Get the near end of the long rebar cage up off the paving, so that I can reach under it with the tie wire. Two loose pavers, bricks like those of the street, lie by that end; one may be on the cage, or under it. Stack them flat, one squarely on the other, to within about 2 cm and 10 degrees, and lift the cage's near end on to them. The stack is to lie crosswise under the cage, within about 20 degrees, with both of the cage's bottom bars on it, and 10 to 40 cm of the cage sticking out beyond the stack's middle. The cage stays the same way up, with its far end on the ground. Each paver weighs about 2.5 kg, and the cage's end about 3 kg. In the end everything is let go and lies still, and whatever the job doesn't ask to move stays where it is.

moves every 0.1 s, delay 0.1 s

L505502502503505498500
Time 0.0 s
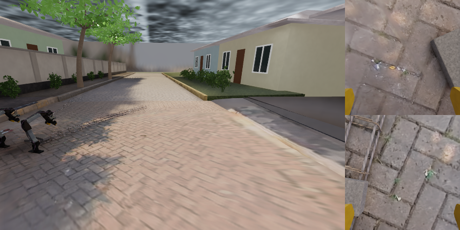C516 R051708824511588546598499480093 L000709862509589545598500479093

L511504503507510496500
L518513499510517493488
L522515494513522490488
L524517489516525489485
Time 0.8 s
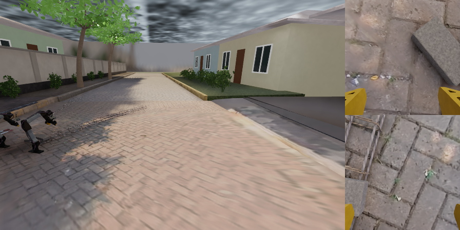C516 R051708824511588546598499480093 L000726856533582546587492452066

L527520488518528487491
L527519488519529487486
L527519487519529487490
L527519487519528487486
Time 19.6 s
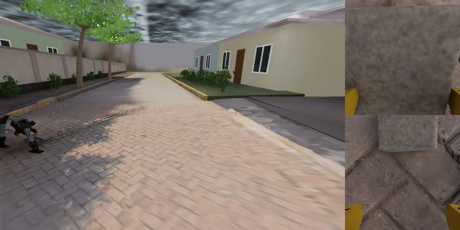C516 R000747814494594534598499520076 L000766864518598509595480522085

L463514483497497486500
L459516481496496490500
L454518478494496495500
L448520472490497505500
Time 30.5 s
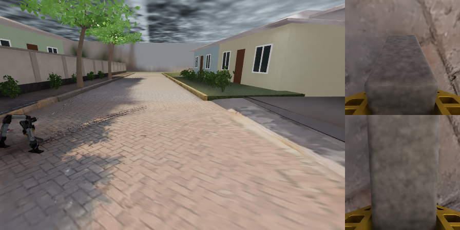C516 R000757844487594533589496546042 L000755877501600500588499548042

R513447517513482509490 L517457523511484492490
R516447518513481508490 L518456524512483491490
R519448521514481508490 L520455525512482491490
R515448518514483508490 L517455523512484491490
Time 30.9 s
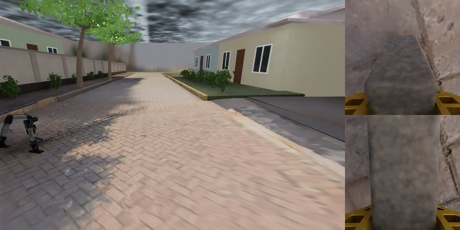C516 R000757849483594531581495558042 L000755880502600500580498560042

R518448520514482507490 L519454524513483491490
R521448522514481507490 L519453525513482491490
R516449519514484507490 L517453524513485491490
R520449521515484507490 L519452526514485490490
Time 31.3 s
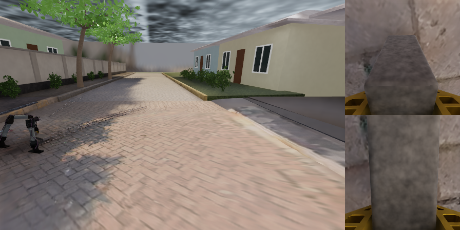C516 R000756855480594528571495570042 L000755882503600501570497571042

R522448524516484506490 L520451526514484490490
R518448521515486507490 L517451525514486490490
R518451523516488507490 L518453527515487489490
R517454524516489507490 L517456526515488489490
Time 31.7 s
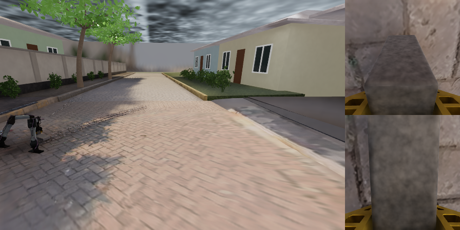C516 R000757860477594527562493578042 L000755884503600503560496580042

R515457524515492507490 L516459526515491490490
R514459526515494507490 L516462528515493490490
R507463523515498508490 L512465528515496490490
R502467521514500508490 L508468527514498491490
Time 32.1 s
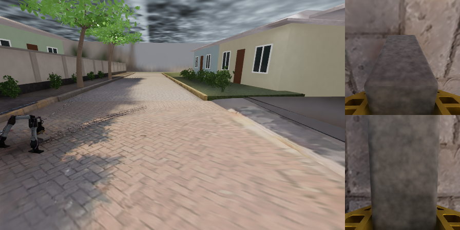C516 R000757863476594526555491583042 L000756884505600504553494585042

R498472517512502509490 L504472524512500492490
R497475514510502508490 L503475521510500493490
R497478512509502507490 L502479517508500494490
R498481510508501506490 L501482514507500494490
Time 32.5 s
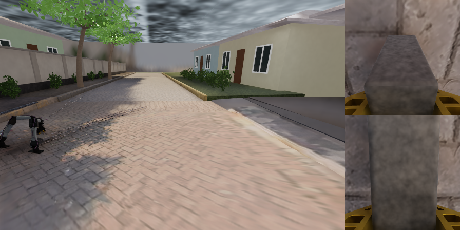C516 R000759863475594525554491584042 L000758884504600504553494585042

R497484509506501505490 L501485513506500495490
R497486508506501504490 L501487513505500495490
R497487508505501504490 L501486512504501496490
R497486508506501503490 L501485511504501496490
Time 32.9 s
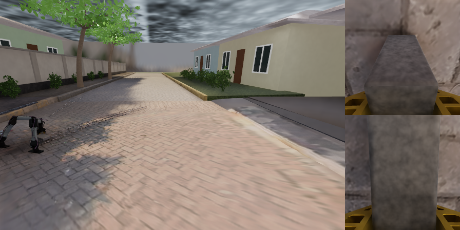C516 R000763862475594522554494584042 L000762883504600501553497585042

R498489507505501503490 L501488510504501497490
R498491506504501503490 L500490509503501497490
R498494505504501502490 L500493508502501497490
R498497504503501502490 L500496507
R499499503 L500498505501501498490
R499501502502501501490 L500500505
R499501502 L500500505
R499501502 L499500505
R499501502 L499500505
R499501502 L499500505
R499501502 L499500505
R499501502 L499500505
R499501502 L500500505
R499501502 L500500504
R499501502 L500500504
R499501502 L499500503
R499501502 L499500503
R499501502 L499500503
R499501502 L499500503
R499501502 L500500503
R499501502 L500500503
R499501502 L500500503
R499501502 L499500503
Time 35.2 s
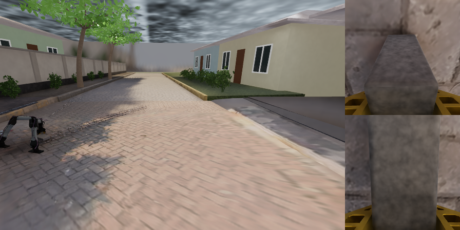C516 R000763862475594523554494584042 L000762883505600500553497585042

R499501502 L500500503
R499501502 L500500502
R499501502 L500500503
R499501502 L500500503
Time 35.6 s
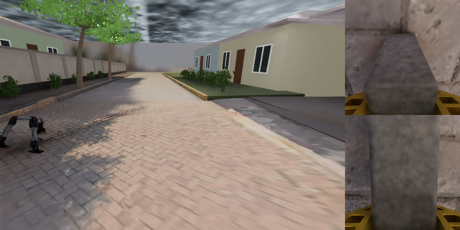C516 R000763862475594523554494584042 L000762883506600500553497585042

R499501502 L500500503
R499501502 L499500502
R499504503502501501514 L496504495497500503490
R499507503502501501506 L493507487494500505490
R500507500500501501518 L490511481491500506490
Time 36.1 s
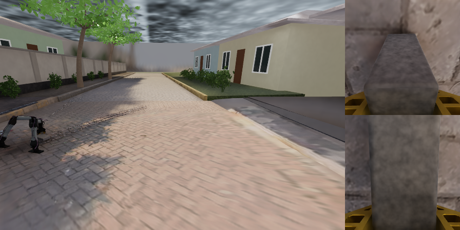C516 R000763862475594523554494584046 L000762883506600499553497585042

R501500498499501500509 L487514476489501508490
R502486495497501500512 L489516478489501507490
R504475491496501499506 L491518480490501507490
R505460490496501499500 L493517484494501504490
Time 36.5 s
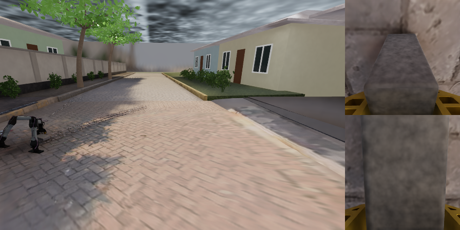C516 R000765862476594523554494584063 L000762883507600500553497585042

R505448491497501499500 L495517487498501502490
R506451491497501499500 L496517489499501501490
R508451490500500499500 L498515492502501499490
R511451489502500499500 L499514493506500497490
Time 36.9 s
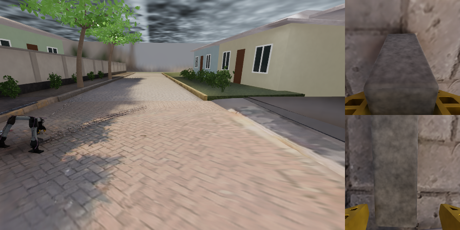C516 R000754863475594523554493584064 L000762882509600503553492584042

R511453489503499499500 L499514494506500496490
R514447488510498498500 L501511496510500494490
R518444486517497498500 L502509498513500492490
R526451475520496496506 L502507499516500490490
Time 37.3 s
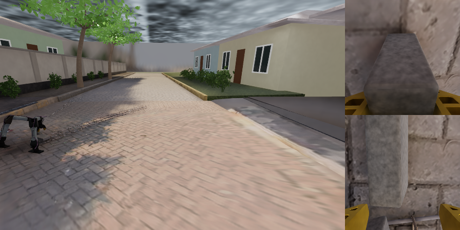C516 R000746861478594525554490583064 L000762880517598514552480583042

R530461471522495495506 L504504502517500489490
R521471481519495496500 L506504505513500492490
R518476484518495496500 L507501507514499492490
R518479483518495495500 L508498508516499491490
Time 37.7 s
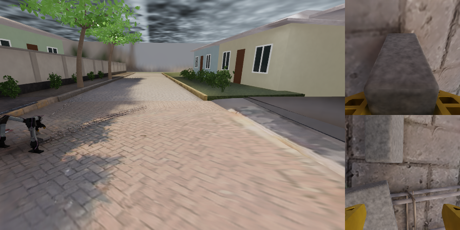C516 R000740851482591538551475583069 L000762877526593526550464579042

R519482480516495495500 L509496509516499490490
R521477477517495495506 L510493511518499489490
R521475477519494496506 L511489512519499488490
R519479478517495495500 L512487513519499488490
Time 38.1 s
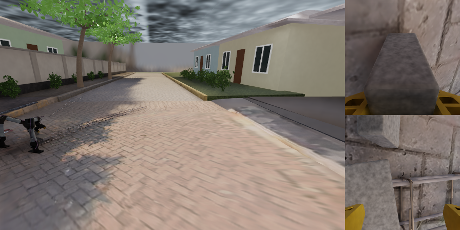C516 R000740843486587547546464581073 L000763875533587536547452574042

R520480477517494495500 L512485513519499488507
R520480477518494494500 L511483512520498488500
R518483477516494495500 L512482513519498488500
R520482476517495495506 L512481512517498489514
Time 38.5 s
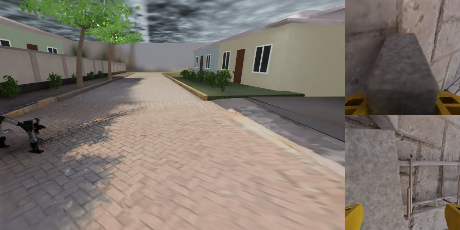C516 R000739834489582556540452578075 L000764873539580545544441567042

R521482475517494494506 L511480511514498491508
R519485478515495494500 L511478510512498491500
R520486476516496494500 L513470514513497490505
R521489475517497494500 L516463518515497489506
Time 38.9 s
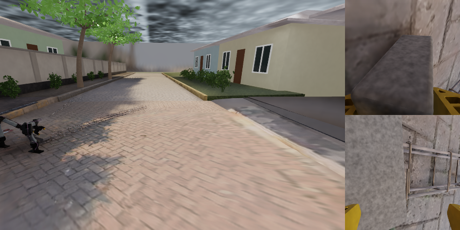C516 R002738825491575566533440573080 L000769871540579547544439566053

R517492478515498495500 L516462519515497489500
R514496477515498495507 L518458520516497488508
R512502476516499495507 L518456521516497488508
R509503480513500496500 L518456521516497488500
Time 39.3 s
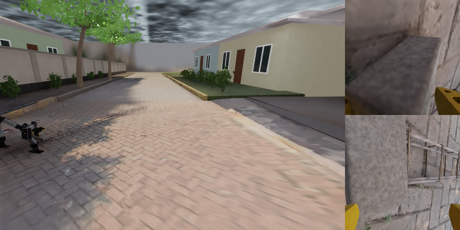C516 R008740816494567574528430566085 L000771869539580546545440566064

R507504480513500496500 L519455522515497489508
R506506480514501497500 L519455523515497489508
R500513479511498498505 L517460520513497490507
R498509482509497501505 L515466517512497491500
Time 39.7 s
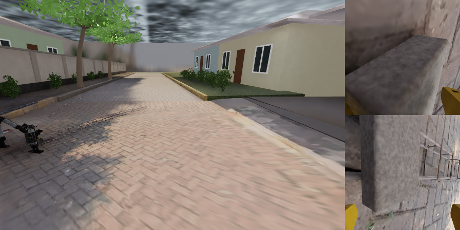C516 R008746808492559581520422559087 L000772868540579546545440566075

R501498491507500502500 L513470514511497491500
R504497495503502501500 L511474510510497492500
R506496498502503501500 L509477509509497492500
R505495498502503502500 L508479508508496493500
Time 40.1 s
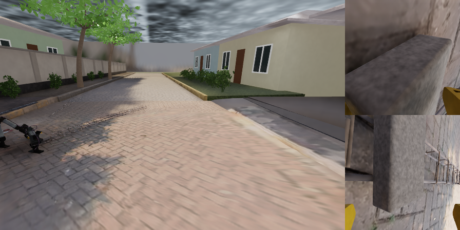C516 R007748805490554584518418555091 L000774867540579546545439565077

R504495498502502502500 L507480507507496494500
R503495498502502502500 L504484505505496495500
R502496498 L502489501503495497500
R501498499 L500494497501495498500
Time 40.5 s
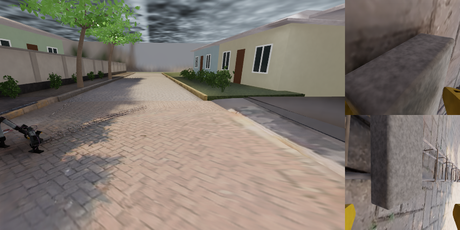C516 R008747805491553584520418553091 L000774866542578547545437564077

R501498499 L496500493498495500500
R500498500 L493506488495495501500
L490511482492495503500
R499498500 L486516476489495505500
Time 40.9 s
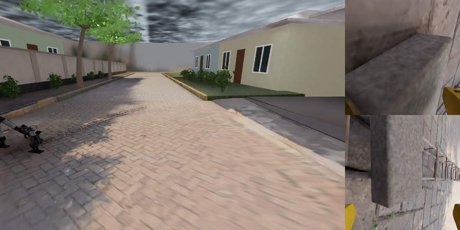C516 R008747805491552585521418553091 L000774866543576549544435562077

R499498500 L483514471487495506500
R499498500 L480511467486495507500
R500498500 L478500465487494507500
R500498501 L479490466489494506500
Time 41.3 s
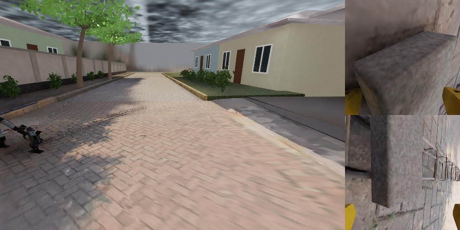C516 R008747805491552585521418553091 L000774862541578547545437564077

R500498501 L481478471493494503500
R500498500 L482476475496493501500
R499498500 L483481478496493501500
R499498500 L486491481495493502500
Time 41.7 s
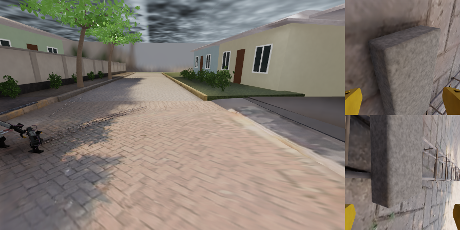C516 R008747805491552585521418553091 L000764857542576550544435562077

R500498501 L492496484493494502500
R500498501 L496498487493494502500
R499498500 L500495490495495501500
R499498500 L503491494496495500500
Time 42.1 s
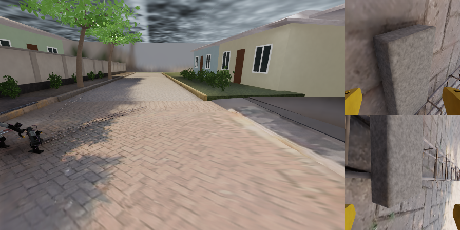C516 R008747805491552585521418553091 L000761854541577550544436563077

L505487496497495499500
L507485497498495499500
L508482498499495498500
L508481498499495497500
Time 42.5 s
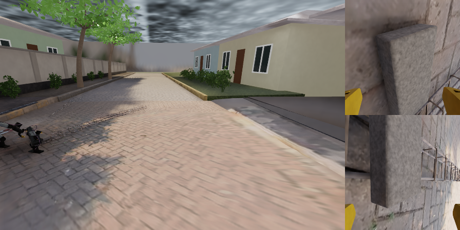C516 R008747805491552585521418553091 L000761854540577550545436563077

L507483498498494497500
L506486498498494498500
L505489498497494498500
L504490498497494498500
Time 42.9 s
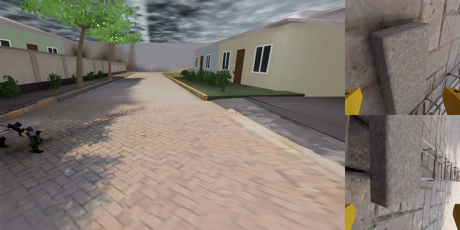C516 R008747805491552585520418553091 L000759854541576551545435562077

L504490498497494498500
L504490498497494498500
L503491498497494498500
L501496498497495498500
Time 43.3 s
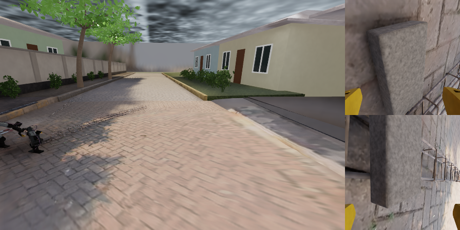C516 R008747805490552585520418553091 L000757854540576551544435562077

L499500498497496498500
L499501498498498499500
hold
hold
